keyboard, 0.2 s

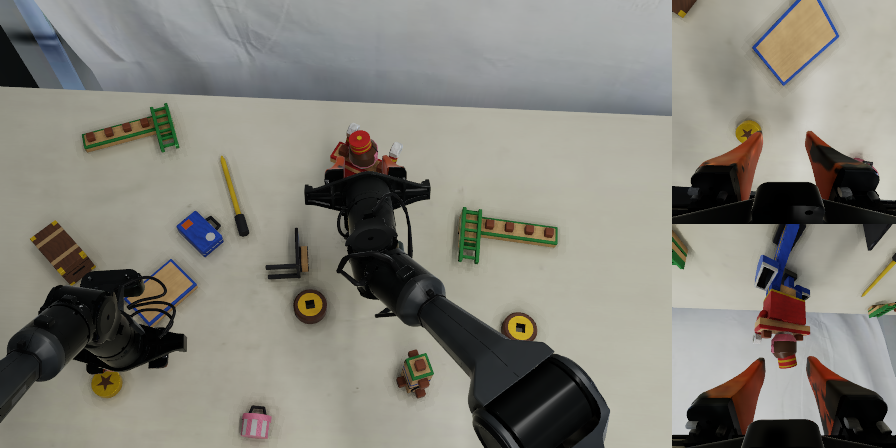R 40 795 499, -2 49 87, -100 1 -3, 56. L -280 929 263, 3 100 5, 100 -3 7, 57. Camera 989, 0 89 46, 100 0 0

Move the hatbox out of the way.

L> d16 r4 e1
